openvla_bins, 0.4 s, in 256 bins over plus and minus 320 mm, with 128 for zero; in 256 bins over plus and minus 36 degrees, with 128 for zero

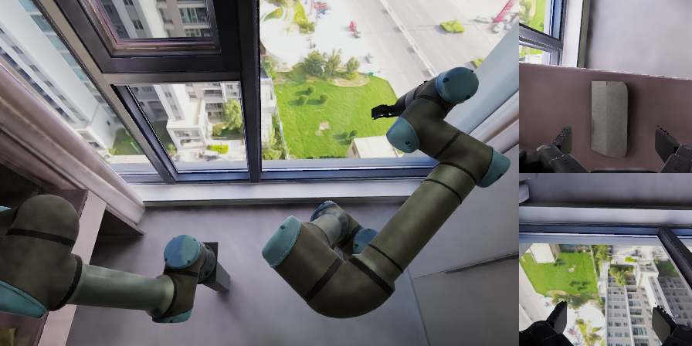R 424 -187 850, 3 -1 100, -100 1 3, 88. L -893 295 968, 0 14 99, 12 98 -14, 87. Camera 1106, -2 -49 -87

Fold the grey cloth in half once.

128 128 128 128 128 128 255 129 126 123 116 127 129 255
